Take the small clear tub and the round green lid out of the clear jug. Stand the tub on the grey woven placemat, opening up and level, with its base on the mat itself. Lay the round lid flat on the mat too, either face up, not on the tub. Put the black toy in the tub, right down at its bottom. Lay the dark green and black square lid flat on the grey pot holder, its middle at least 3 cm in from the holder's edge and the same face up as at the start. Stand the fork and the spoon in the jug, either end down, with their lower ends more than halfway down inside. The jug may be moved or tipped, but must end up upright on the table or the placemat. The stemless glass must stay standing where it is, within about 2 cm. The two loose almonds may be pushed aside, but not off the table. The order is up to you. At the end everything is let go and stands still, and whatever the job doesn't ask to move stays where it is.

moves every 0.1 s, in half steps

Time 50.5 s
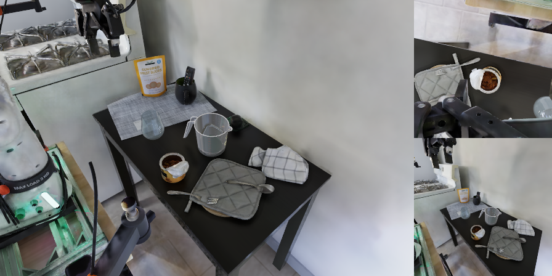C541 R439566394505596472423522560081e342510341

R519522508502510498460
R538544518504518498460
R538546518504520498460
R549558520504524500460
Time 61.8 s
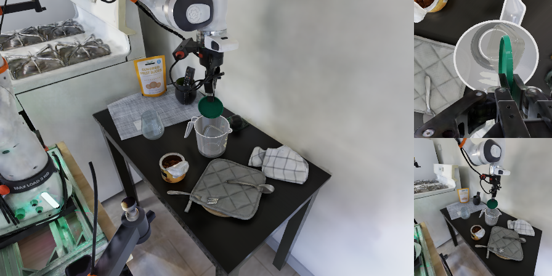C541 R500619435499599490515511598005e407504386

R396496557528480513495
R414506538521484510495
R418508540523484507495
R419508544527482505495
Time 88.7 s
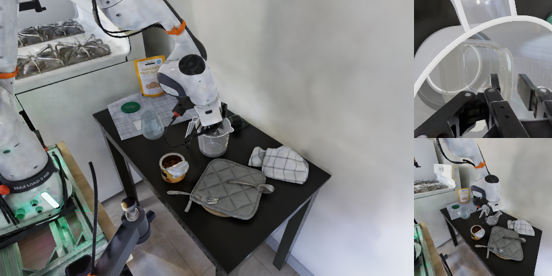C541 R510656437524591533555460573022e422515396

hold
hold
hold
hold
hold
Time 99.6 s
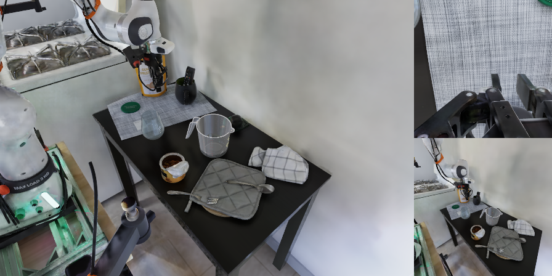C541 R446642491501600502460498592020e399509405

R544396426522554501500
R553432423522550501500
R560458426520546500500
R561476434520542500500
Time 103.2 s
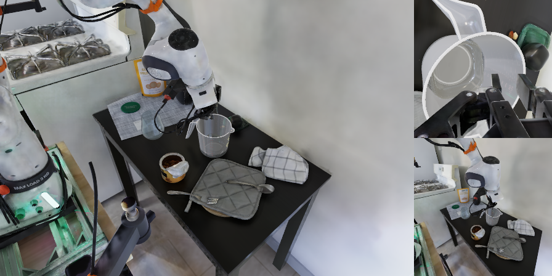C541 R504637435522590536552458574020e407504386

R531516490499508494500
R527514493497506494500
R527512493497506492500
R525512493497506492500
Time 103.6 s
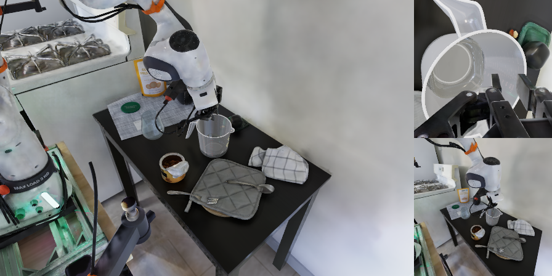C541 R505637435523590537553457573020e408505387

R525512493497506494500
R521512493498504496500
R515508494
R510504497
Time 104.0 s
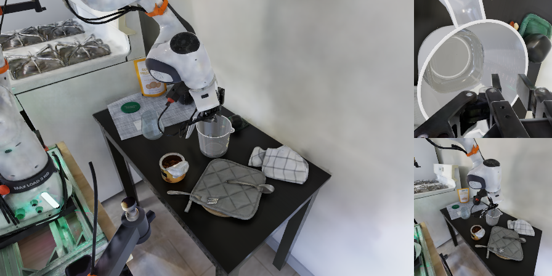C541 R508639434525590535553457573020e410506388

R504500498
hold
R498496500
R498496500
R496496500
R496496500
R496496500
R496496498
R496496500
R496496500
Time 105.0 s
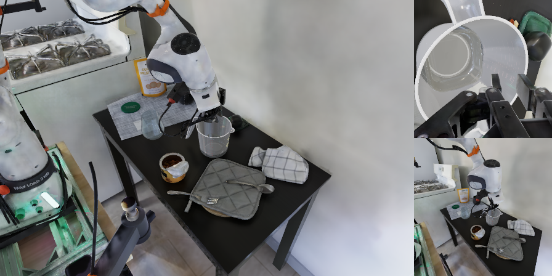C541 R508639434525590535553457573020e410506389

R498514504502496500488
R501530510502494498488
R504548514502492498489
R510564515502490500500
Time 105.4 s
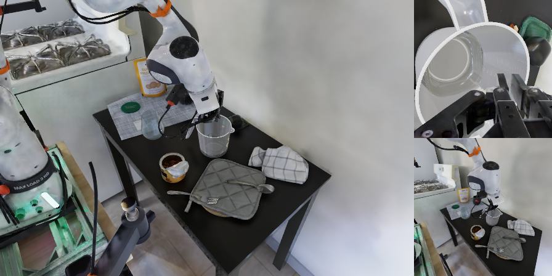C541 R507640435525589537551455573008e411507389

R516568514500492500500
R520566514
R522560514
R520554514
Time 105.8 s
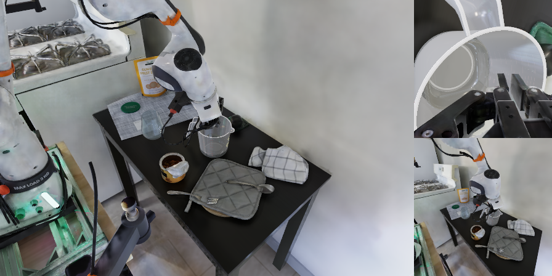C541 R507649437523589538549455575007e417511392

R520550512
R519550510
R517546506
R517544504
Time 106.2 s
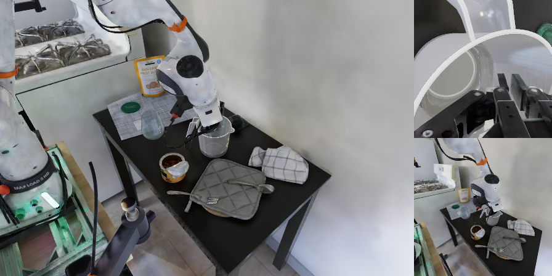C541 R508653438523589538548455575007e420513394

R514542502
R514540502
R512538503
R512538501
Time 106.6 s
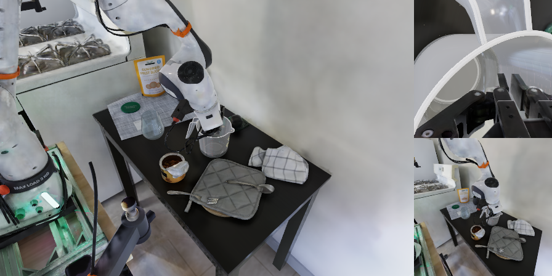C541 R509658438523589539548455575007e423516395

R512532501
R512530501
R512528501
R510528501
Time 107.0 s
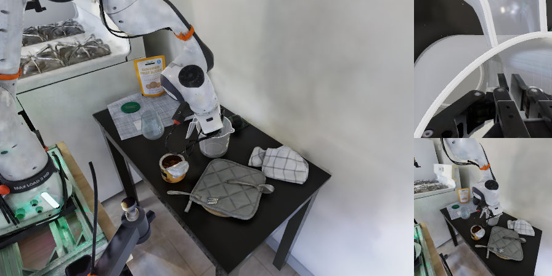C541 R509660438523589539548455575007e425518395

R510526501
R510526501
R510526499
R510522499
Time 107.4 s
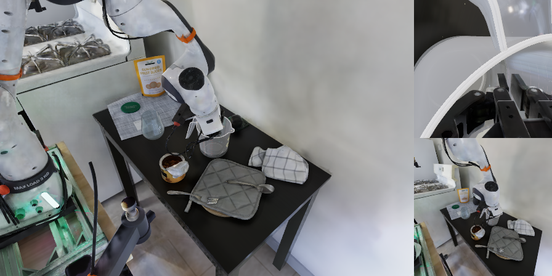C541 R509662438523589539548455575007e426519396

R510518499
R510516499
R508514499
R508514499
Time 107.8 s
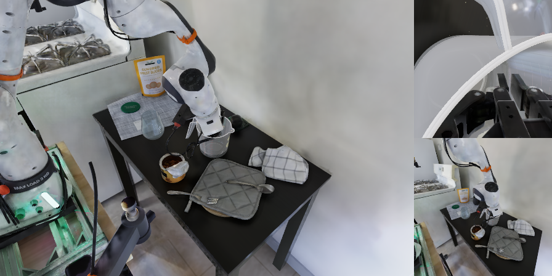C541 R509663438523589538548455575007e427519396

R508512499
R506510501
R504504502
hold
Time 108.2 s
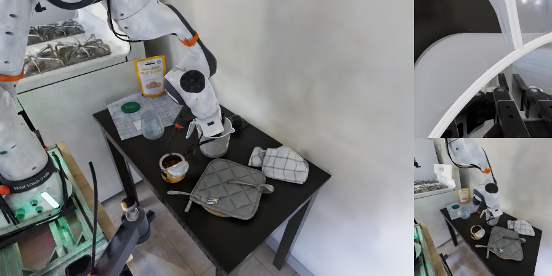C541 R510665438524590538549455575007e428521396

hold
hold
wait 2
R498498500500500500492
R498498500500500500492
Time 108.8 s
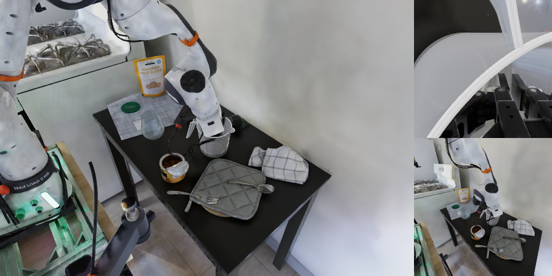C541 R510665438524589538549455575006e428521396

R498498498500500500494
R498498498500500500495
R498498498500500500495
R498498498500500500495
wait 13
R498496498
R498490500
R498486500
R498482500
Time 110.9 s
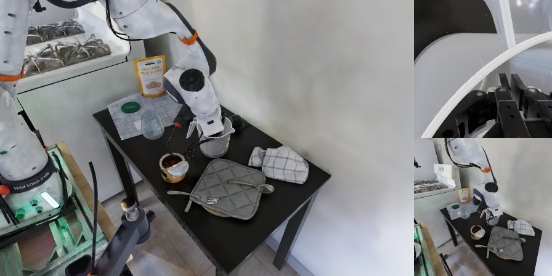C541 R510663438524589538548455575005e427520396

R498480500
R500478500
R500480500
R500480502
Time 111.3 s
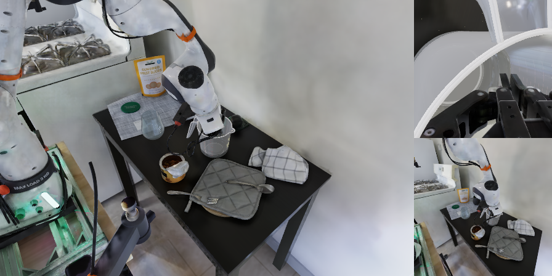C541 R510661438525589538548455575003e426518395

R498486502
R498492504
R496496504
R496498504
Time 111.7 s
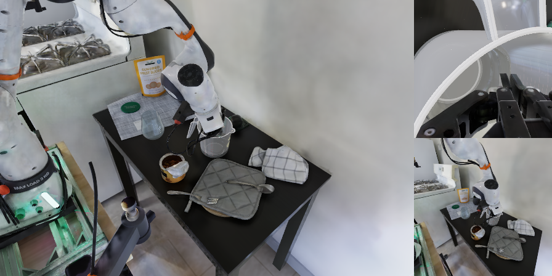C541 R510659438525589538548454575002e425518395

R498498504
R499498506
R499498506
R497498506
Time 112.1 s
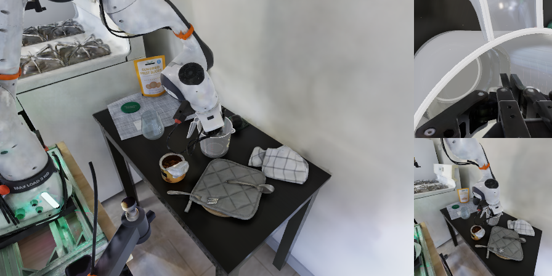C541 R510659438525589537548455575002e425518395

R496500504
hold
hold
hold
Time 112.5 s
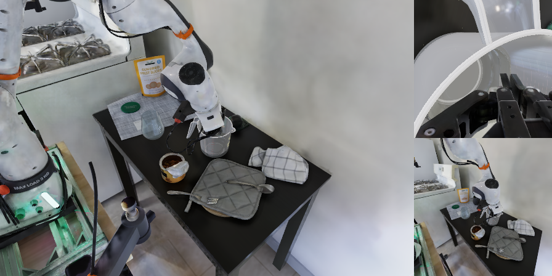C541 R510659438524590537549455575002e425517395

hold
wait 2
R502490500
R502482502
R502474502
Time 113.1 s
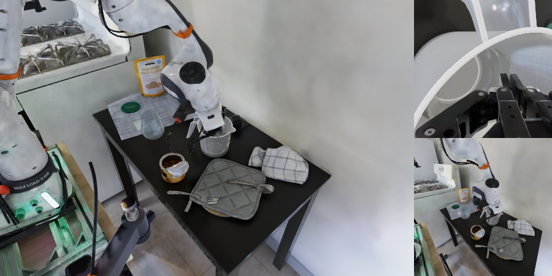C541 R510658439524590538548455575002e424517395

R502468502
R500464500
R498462500
R496460500
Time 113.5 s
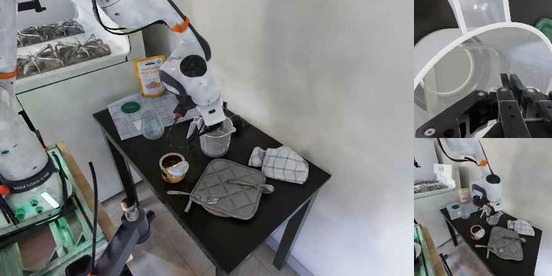C541 R511654439524589538548455575002e422515394

R496458498
R496452498
R496448498
R496444498
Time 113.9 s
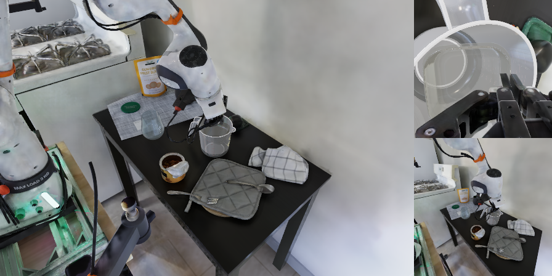C541 R511646439524590538548455575002e417511392

R496442498
R496440498
R496438498
R496428500
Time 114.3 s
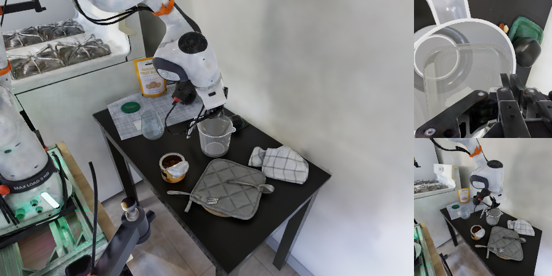C541 R511638439524590537548456575002e412507389

R496418500
R487412508500496500498
R478410515500494498498
R453438532498484498498
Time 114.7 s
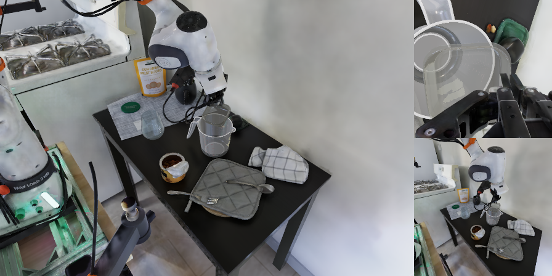C541 R510627439523590537547456576002e406504385

R435466548496478498498
R424490557494472501498
R441502545496478500498
R443504547496476498498
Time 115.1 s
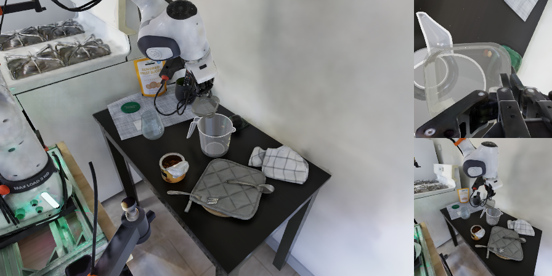C541 R499623447518591538537458583002e400501383

R441504549496474498498
R434504558494470497498
R447500549496474496498
R446500551496472496498
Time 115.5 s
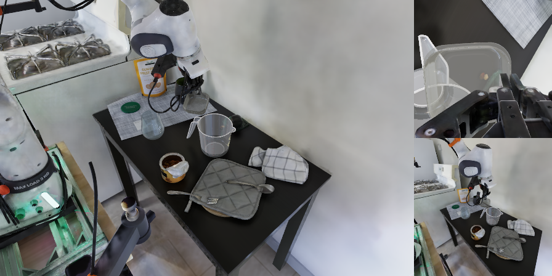C541 R490625454513592537527461588002e398500384

R444500551496472496498
R434500558496468496498
R449498548496474496498
R446500551496472496498
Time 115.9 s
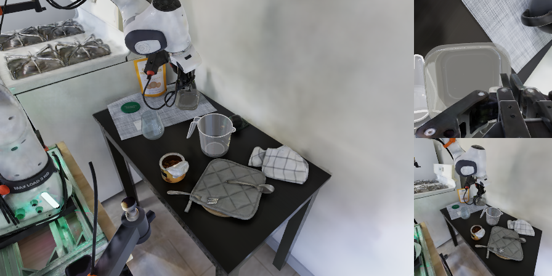C541 R481626461509593536517463591002e396500384

R444500553496470496498
R435502560496468496498
R448500550496472498498
R446500551496472498498
